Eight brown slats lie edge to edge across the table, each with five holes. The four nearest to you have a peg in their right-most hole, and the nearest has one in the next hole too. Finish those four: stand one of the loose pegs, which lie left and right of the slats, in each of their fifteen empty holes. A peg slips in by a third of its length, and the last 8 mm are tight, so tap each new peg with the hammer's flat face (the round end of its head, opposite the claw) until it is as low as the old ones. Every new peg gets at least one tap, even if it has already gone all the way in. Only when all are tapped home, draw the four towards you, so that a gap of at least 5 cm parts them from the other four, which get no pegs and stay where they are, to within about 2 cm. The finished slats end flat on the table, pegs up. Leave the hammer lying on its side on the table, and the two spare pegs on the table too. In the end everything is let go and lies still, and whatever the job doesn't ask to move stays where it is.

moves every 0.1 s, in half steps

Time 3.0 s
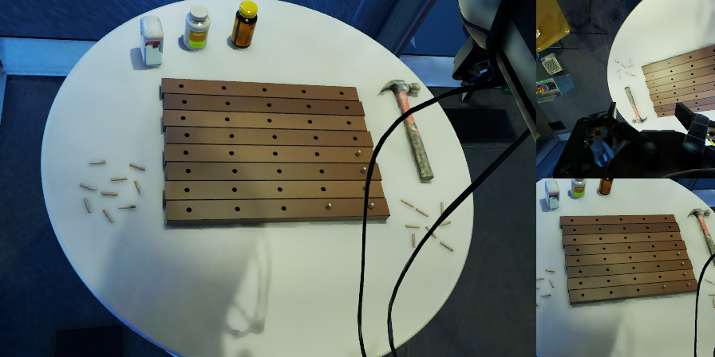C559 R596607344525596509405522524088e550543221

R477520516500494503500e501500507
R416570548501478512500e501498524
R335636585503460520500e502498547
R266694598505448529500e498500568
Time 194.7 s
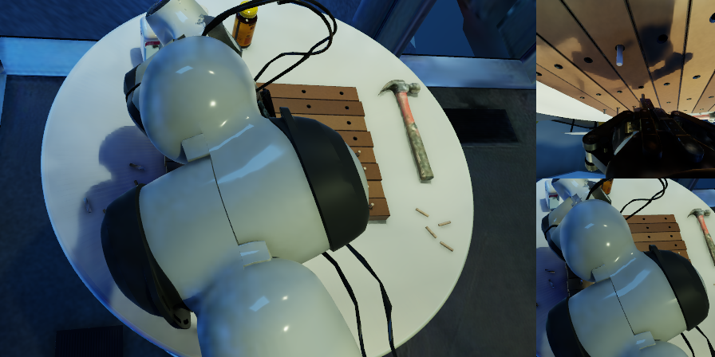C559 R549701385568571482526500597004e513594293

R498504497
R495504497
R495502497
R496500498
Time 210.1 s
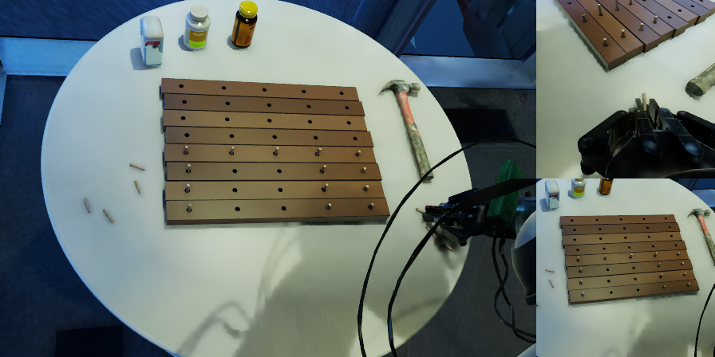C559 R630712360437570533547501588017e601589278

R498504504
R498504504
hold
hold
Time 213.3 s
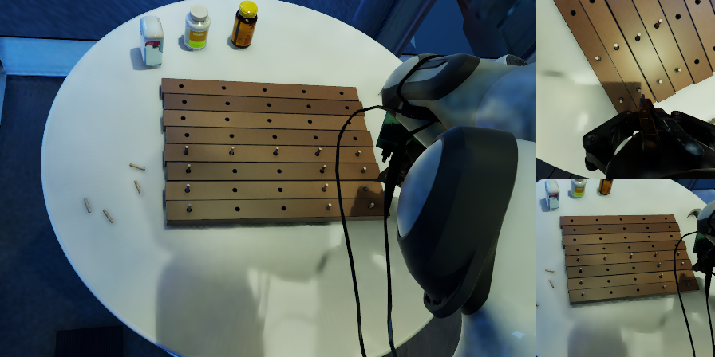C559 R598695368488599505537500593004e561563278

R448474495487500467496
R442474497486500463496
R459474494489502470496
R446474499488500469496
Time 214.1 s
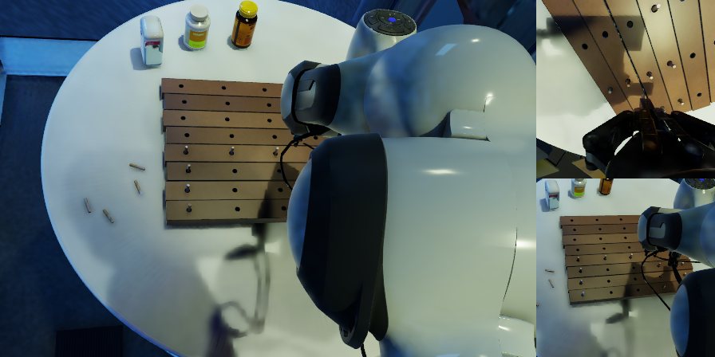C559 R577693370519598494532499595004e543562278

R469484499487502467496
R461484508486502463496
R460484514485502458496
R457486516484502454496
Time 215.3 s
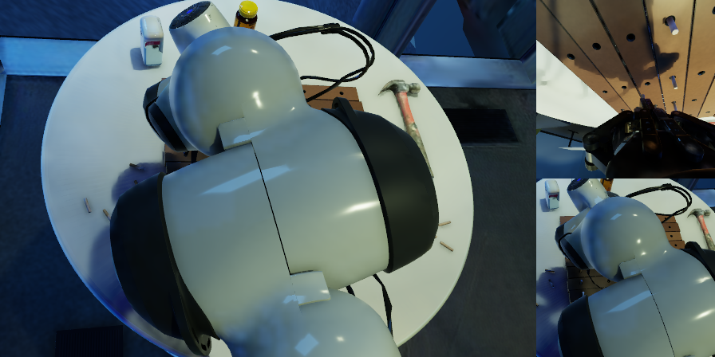C559 R550700372560578483525502597004e517578285

R506492518498504478496
R508490517500504480496
R510488515498504481496
R510486513499506483496
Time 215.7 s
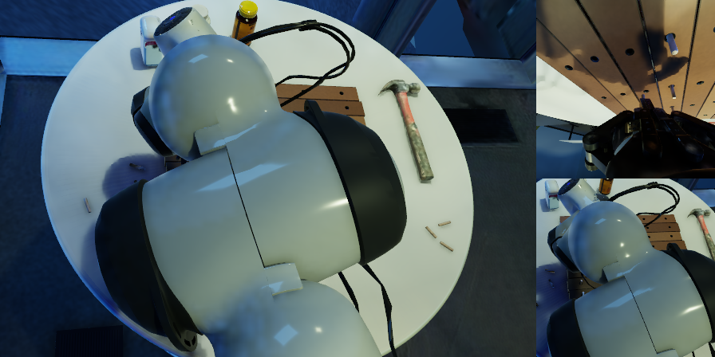C559 R549702373564575482525502597004e514583286

R513486513500506484496
R514490512500506487496
R516488510500504487496
R516484508501504489496
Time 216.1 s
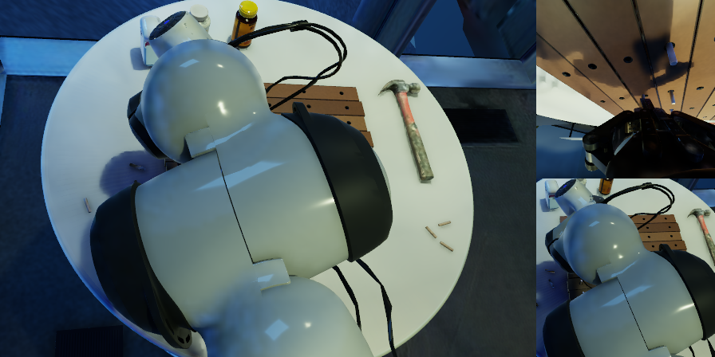C559 R548704373565574482525502597004e513585287

R516480508500506490496
R516478508500506490496
R516478508500506490496
R516478508500506490496
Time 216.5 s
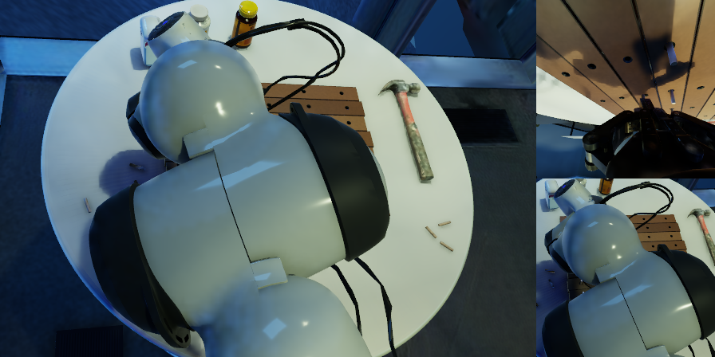C559 R549703373566573481526501597004e513586288

R515482509501504492496
R511488507
R508494504
hold
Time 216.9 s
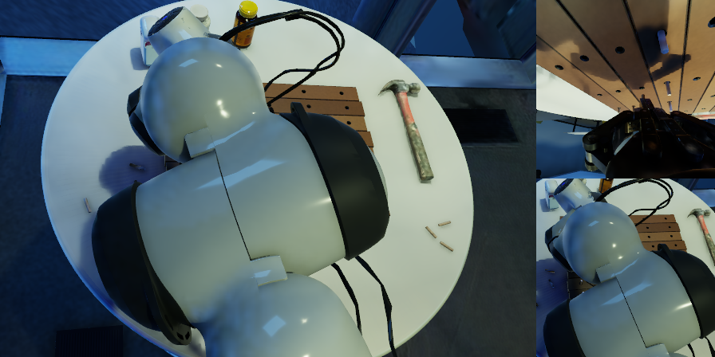C559 R551701374568570481527500596004e513586288

hold
R496502498
R496502498
R496502498
R496502498
R496502498
R496500498
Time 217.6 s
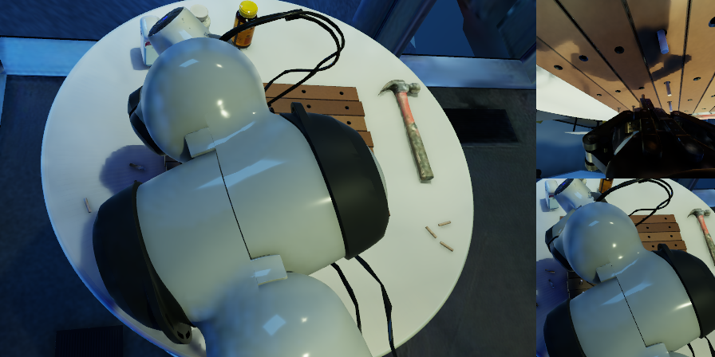C559 R551701374568570481527500596004e513586288

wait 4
R500502497
R500506497
R500508497
R500510497
R502512499
R502512499
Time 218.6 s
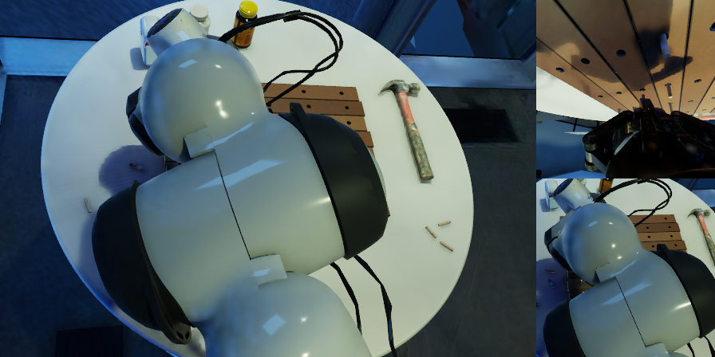C559 R550702374568570481527500596004e513587288

R502512499
R503512500
R503510500
R501510502
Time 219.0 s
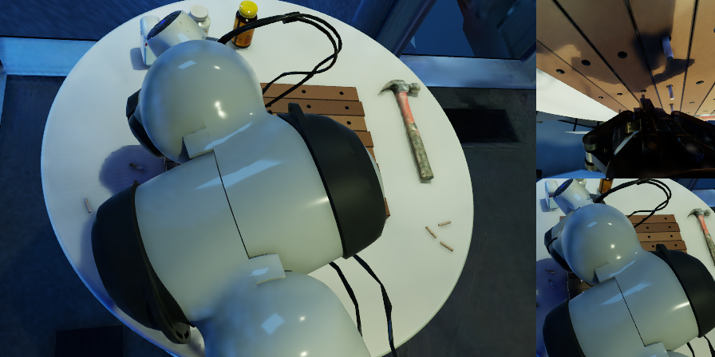C559 R550703373569570480527501596004e513587288

R501510502
R502508503
R502508503
R501508504
R501506504
R498506504
R498504504
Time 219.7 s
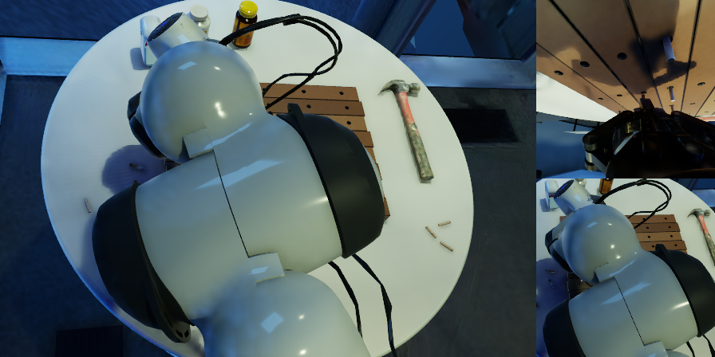C559 R550704374569570480527501596004e513587289

R498502504
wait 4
R499502498
R499504498
R499504498
R500504500
R500506500
R500506500
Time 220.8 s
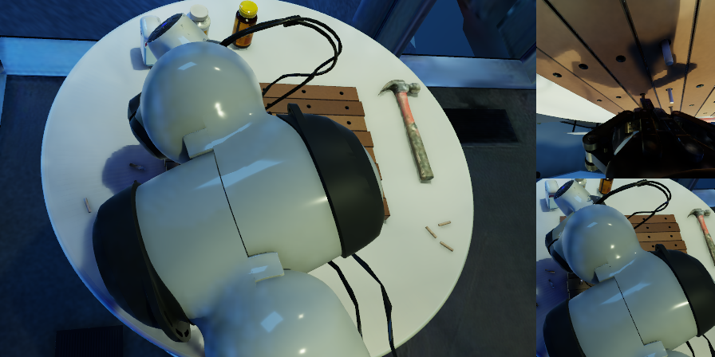C559 R550704374568570481527500596004e513588289

R500506500
R500506500
R500506500
R500508500
R500508500
R500508500
R500508500
R500508500
R500508500
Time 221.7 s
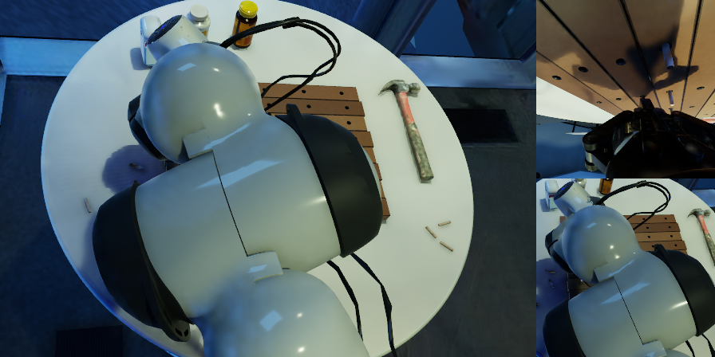C559 R550705374568570481527500596004e513588289

R500506500
hold
hold
R500494500
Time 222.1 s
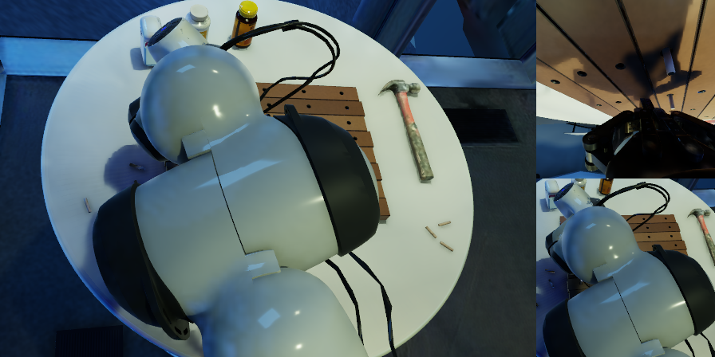C559 R550706374568571481527500596004e513589290

R500494500
R500494500
R500494500
R499494498
R500494497
R500494497
R500494497
R500494497500500500514
R500494497500500500514
R500494497500500500513
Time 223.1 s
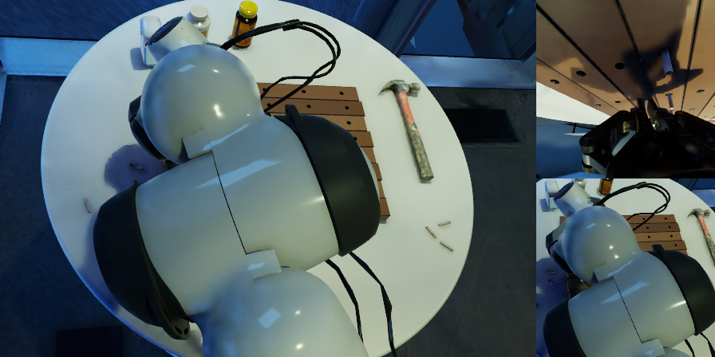C559 R550706374568571481527500596015e513589289

R500494497
R502478496
R501460494
R498444491499500506500
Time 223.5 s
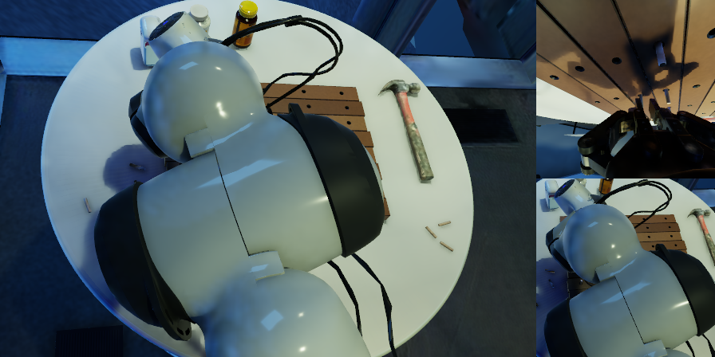C559 R550704375568571481527499596018e514587289

R494432487500500513500
R483440478504498525500
R471452467506498536500
R455474459509498547500
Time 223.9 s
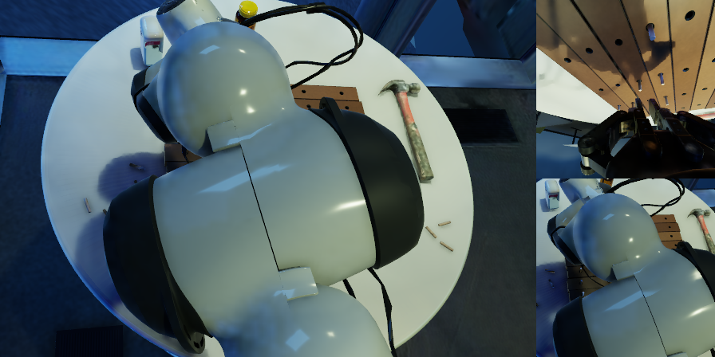C559 R547695375560578483528499596018e517578284

R446490454511498553500
R435500450512498554500
R429504446513496556500
R427504446515496554500
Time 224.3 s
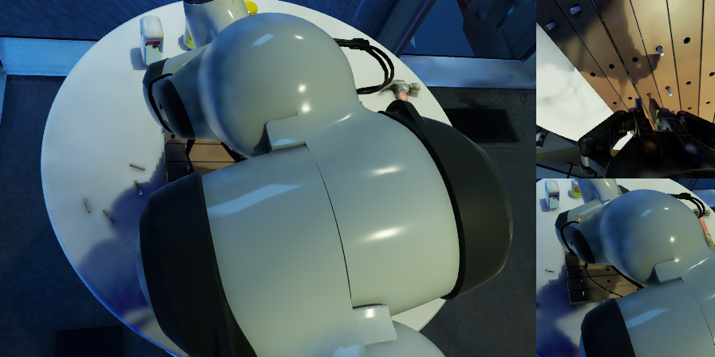C559 R539694370538592489529500596018e524568278

R427502446515498554500
R427500446515498554500
R429498446515498554500
R432498449517498553500
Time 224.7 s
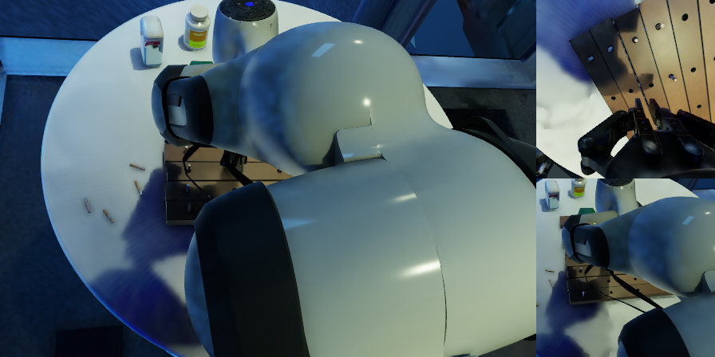C559 R527694365511599495529501596018e530560272

R435498450517500550500
R436498451518500549500
R436498451518500549500
R439496451518502549500
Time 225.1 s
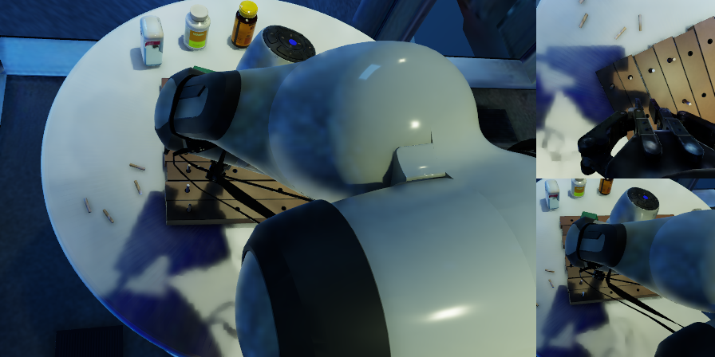C559 R516694359483598503530502595018e536555267

R442496452519502546500
R444496455519504544500
R445498457519504544500
R445500457519504544500
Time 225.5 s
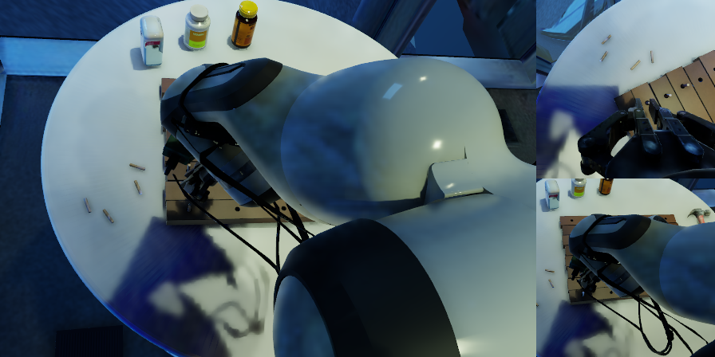C559 R505694353457590512532502595018e539553264

R448500460521506542500
R451502460519508541500
R447502458518508542500
R445506459515510539500
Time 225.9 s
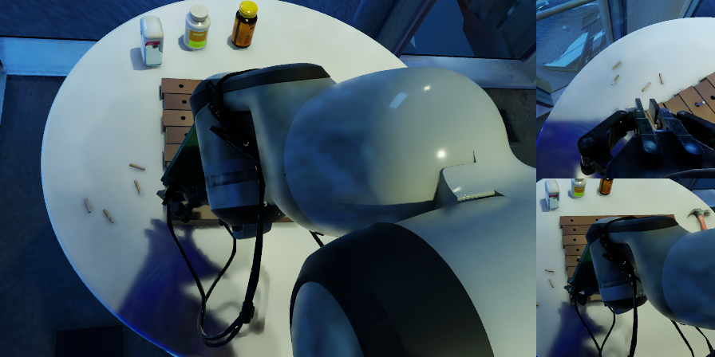C559 R495694348439576524537500593018e541553264

R446510461514514534500
R449520464509522521500
R450530466505530509500
R454540468500528503500
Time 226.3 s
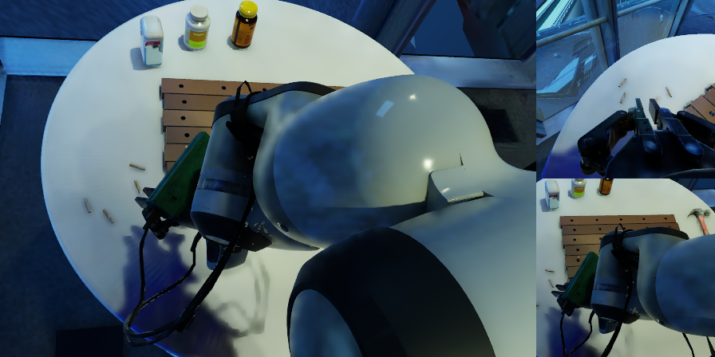C559 R487694344434566537548500587018e540553264

R462548469497526500500
R471556470495522494500
R480558475494520492500
R488550479494514492500
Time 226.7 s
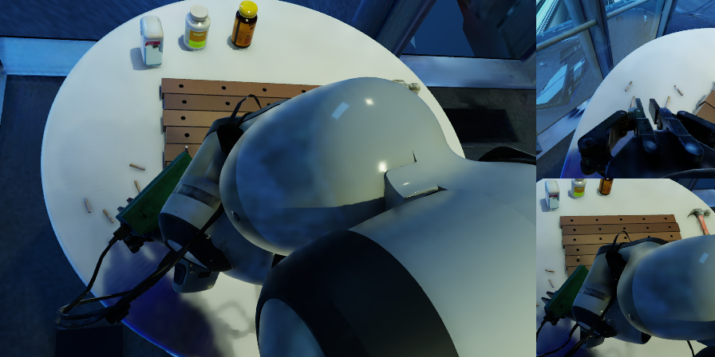C559 R481698341438565545558500581018e537555266

R490546485493510491500
R494544489493510491500
R495542491493508491500
R495540491491506492500
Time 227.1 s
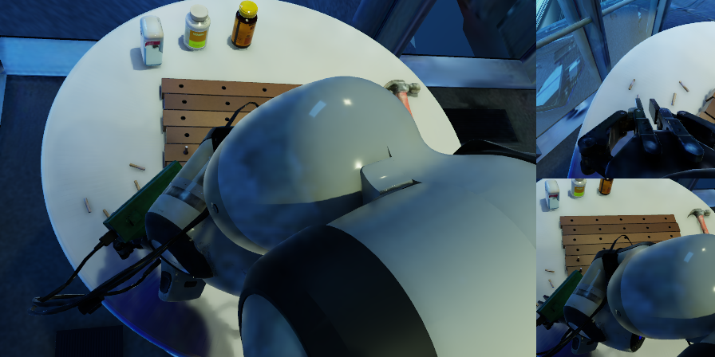C559 R479701339441566547562500578018e535556267

R498540491491504492500
R499542493491504489500
R502540493491504489500
R502540493493504491500
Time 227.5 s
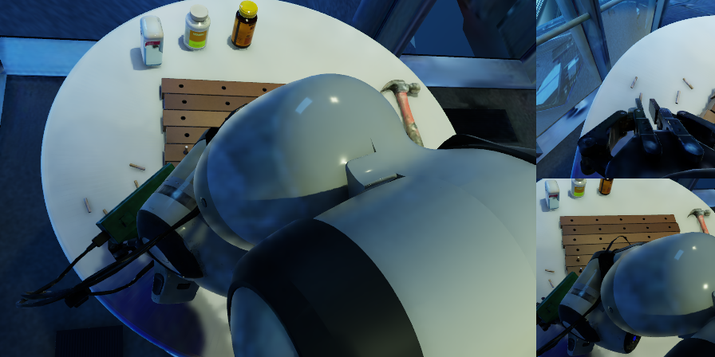C559 R478703339443568547563500577018e534557269

R505538493494502492500
R509534495494502492500
R509530495495502494500
R509526495495502494500
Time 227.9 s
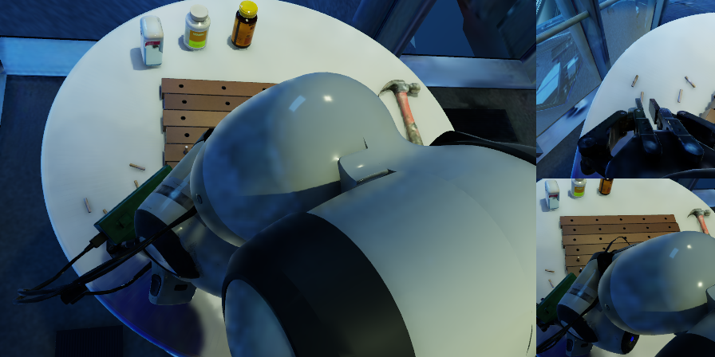C559 R478705339444568547564500577018e533558270

R509524495495500494500
R508524494495500494500
R506522495495500494500
R503516498
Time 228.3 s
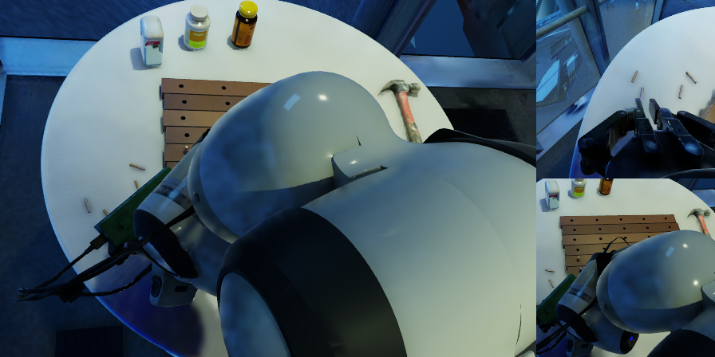C559 R479707338445570545564500577018e533559271

R502510499
hold
hold
R501496502
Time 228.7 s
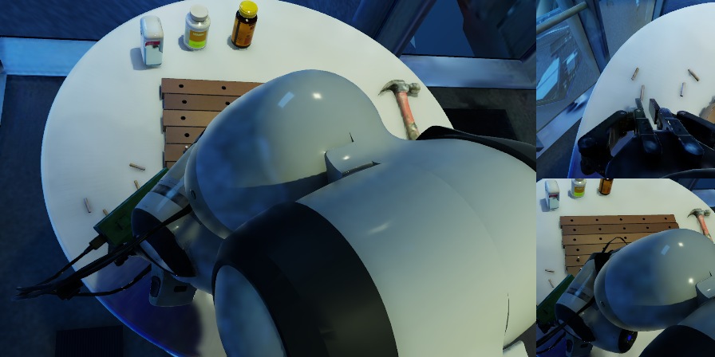C559 R479708338446571545564500577018e532559272

R500496500
R500496500
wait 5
R489500509501496502500
R480502516501490502500
R480502516501490502500
R477512516498488501500
R476518511496490501500
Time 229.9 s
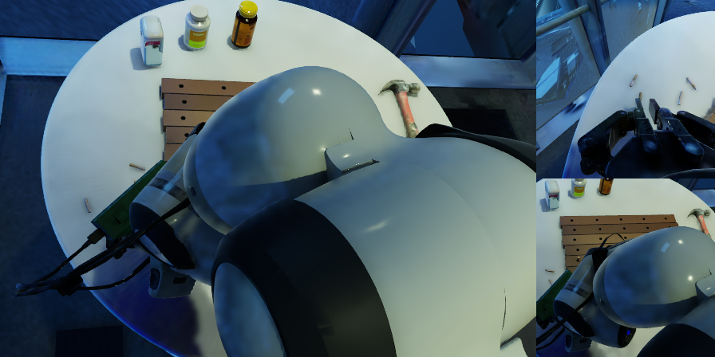C559 R477707341444570545561498579018e532560272

R476522509496490501500
R479526506494492502500
R481528502494494502500
R484526500494496502500
